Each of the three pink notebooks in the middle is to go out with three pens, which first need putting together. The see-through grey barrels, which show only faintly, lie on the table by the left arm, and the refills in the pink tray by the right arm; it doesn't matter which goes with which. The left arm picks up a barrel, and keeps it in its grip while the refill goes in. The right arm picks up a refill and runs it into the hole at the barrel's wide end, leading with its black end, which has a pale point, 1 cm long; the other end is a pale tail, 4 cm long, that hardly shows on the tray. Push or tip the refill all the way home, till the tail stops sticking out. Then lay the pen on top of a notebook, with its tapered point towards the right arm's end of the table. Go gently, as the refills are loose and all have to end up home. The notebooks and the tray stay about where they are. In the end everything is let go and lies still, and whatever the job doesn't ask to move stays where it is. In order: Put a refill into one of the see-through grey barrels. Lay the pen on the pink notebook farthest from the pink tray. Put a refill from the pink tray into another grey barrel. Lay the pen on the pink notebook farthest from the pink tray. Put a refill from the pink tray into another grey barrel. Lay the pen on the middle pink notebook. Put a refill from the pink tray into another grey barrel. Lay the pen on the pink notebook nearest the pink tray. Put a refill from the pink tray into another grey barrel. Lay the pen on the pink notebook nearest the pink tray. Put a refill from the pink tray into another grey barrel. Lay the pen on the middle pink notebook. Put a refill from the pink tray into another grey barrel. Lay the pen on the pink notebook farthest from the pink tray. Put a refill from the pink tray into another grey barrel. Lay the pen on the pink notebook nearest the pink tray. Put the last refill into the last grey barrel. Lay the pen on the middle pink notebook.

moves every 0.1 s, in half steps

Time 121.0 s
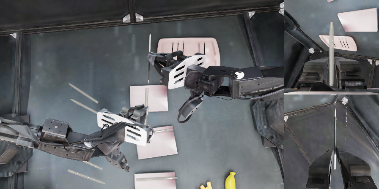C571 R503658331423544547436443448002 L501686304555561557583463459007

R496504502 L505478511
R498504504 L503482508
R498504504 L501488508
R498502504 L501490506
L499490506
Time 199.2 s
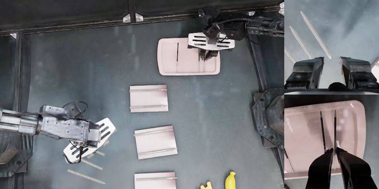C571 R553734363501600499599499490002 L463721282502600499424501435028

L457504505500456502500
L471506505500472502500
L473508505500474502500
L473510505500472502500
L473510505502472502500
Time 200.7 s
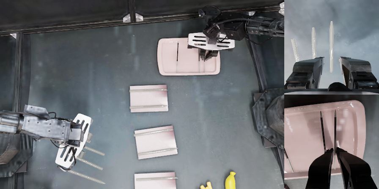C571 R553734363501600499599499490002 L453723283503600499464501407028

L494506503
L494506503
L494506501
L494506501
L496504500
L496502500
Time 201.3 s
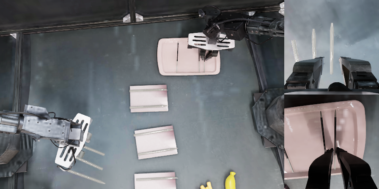C571 R553734363501600499599499490002 L452724283502600499465500406028

hold
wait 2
R498496500500500502498 L500506500
R496490504502500502498 L498512500
R493478507505500507498 L498524500
R489466511509500509498 L498534500
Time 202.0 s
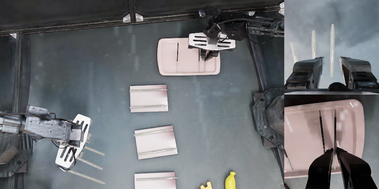C571 R554733362501600500599499490002 L451727283502600499465500406028

R481454510508500515498 L498540500
R477448509506500517498 L500540500
R471442489495500524498 L502528500
R469438472485500528498 L502518502
R466436458479502530498 L500510502
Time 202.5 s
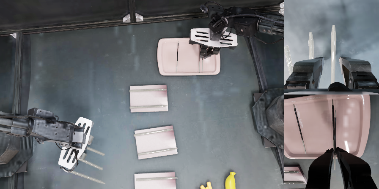C571 R549722359487599495599513490002 L451733283502600499465500406028

R467438450477504528498 L500504502
R468444448479502524498
R468446446481502522498
R466446442481500522498
R464446442481498522498
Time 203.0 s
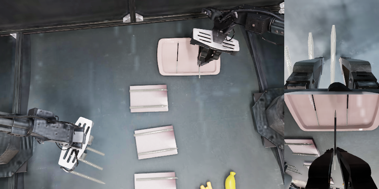C571 R543711346471594480595526484002 L451734283502600499465500406028

R466446440488498517498
R468446440493498511498
R468448444495498509498
R474462463497500508498
R479468472 L500500500502502500472
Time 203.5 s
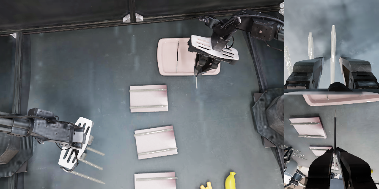C571 R538703335466590474594530483002 L451734283502600499465500406021

R479466475 L500500500500500500472
R479468475 L500500500500500500486
R480470482504498504498 L500500498500500500494
R479472488504498504498 L500500498500500500494
R481474492503498506498 L500500498500500500494
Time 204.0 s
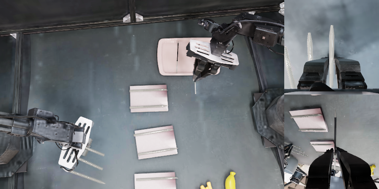C571 R537700329467590473594529482002 L451734283502600500464500407007

R482478496503498506498
R482478498503500506498
R482476496504500504498
R481474494503500506498
R482476496503498506498
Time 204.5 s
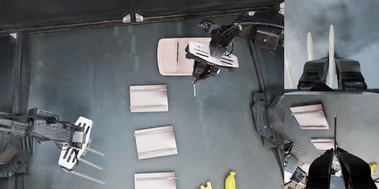C571 R536698327467590473594529483002 L451734283502600500465500406007

R484480500503500506498
R486482502
R485484504
R485484504
R485484506
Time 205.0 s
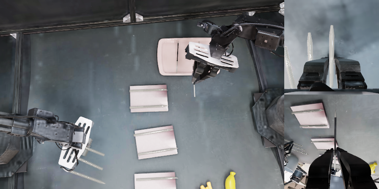C571 R535697326466590474594530482002 L451734283502600500465500406007

R485486506
R490488503
R494492501
R496496502
hold
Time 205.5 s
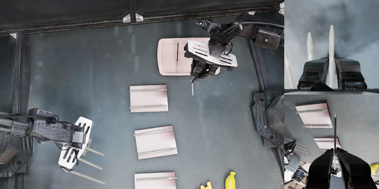C571 R534696327464590475593532483002 L451734283502600500465500406007

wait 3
R497494492494500503498 L502496500
R494490485489500507498 L506490501500500498494
R487476468478500518498 L512478499499500492494
R483464456471500525498 L520464500500500486494
R482458446469500525498 L528456503498502482494
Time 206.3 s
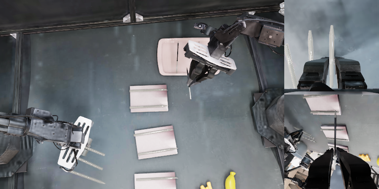C571 R530689321454581463589541479002 L453731283505600499464501407007

R481458437469500523498 L532454504496504479494
R482464444474500519498 L530460505496504481494
R481464439474500519498 L539456510494508477494
R481462436472498519498 L547452515491514475494
R483464440474498517498 L548454519489514475494
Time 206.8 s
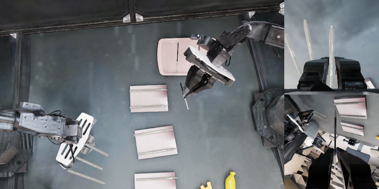C571 R525679308442563449581550469002 L458724283518598494455502411007

R477458431472498521498 L565442527487518470494
R473450420469498525498 L581428533486522466494
R470444412476500519498 L594414539486522462494
R470444412483500510498 L596410541486522462494
R470442412490500503498 L596410541488524460494
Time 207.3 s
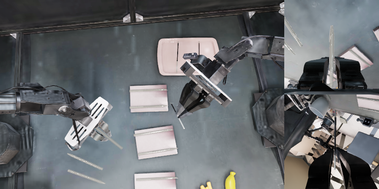C571 R519666291435545439574554460002 L474710289536591478438506422007

R465436416 L594414543488524460494
R465436418 L596412543490522461494
R465440420 L596410543491522459494
R470456440 L588416540492518461494
R476474461 L574424536494514463494
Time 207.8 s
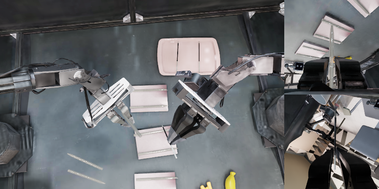C571 R512653274435544438574554460002 L492695295552577463426520435007

R480486478 L561434531495512469494
R485496488 L542450525498506478494
R488504497 L536456524498506478494
R489510505 L534456524501506476494
R489514507 L533456526501506476494
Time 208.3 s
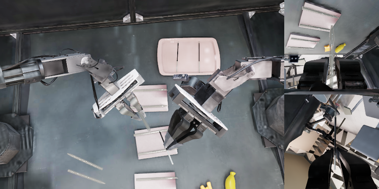C571 R510652271435544438574554460002 L499689298560568457424529441007

R489512509 L530460523500504478494
R491510511 L522464521500502482494
R492514513 L518468520500500486494
R492516517 L516470518502500486494
R492522519 L514470520502500486494
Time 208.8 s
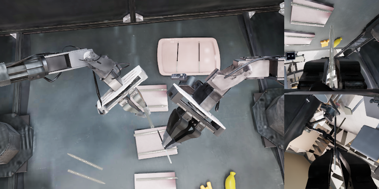C571 R509652272434543438573555460002 L502686299563562454425534444007

R492524517 L512472517503500488494
R494524515 L510472517503498490494
R496526514 L510476517503498492494
R499522512 L508476517503498492494
R499520508 L508476517503498492494
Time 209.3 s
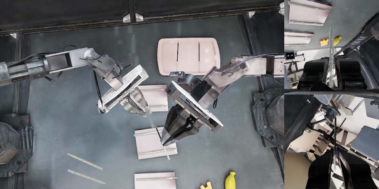C571 R509653274434543438573555460002 L503685299564561453425535444007

R499518506 L508476517503498492494
R499520506 L507480513503498494494
R497518506 L503486506
R497514506 L500490502
R500510504 L500492502
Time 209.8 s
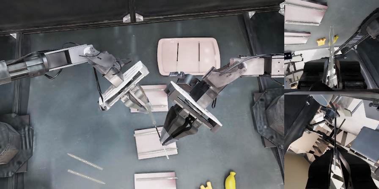C571 R508655274434544439574554460002 L504684301565560454426537444007

R500506504 L500494500
L500494500
hold
hold
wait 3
R500502502
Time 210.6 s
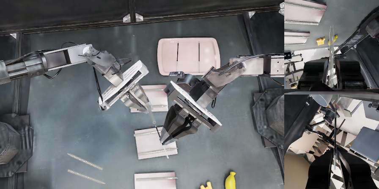C571 R508655275435544439574554460002 L504683301566560455426538444007

R500506504
R499510508
R499514510
R497512512
R497510510
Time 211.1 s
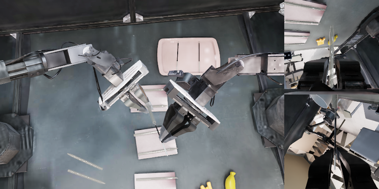C571 R508658276434544439574555460002 L504683301566560455426538444007

R499506506
R500504502
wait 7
R500500502
R500502504
R499504506
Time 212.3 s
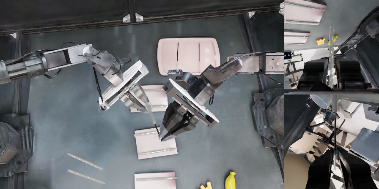C571 R508658277434544439574555460002 L504683301566560455426538444007

R499506506
R500506504
R500506504
R500506504
R499506506
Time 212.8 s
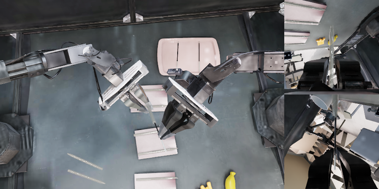C571 R508659278434544439574555460002 L504683301566560455426538444007

R499508506
R500506504
R500504502
hold
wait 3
R500504502
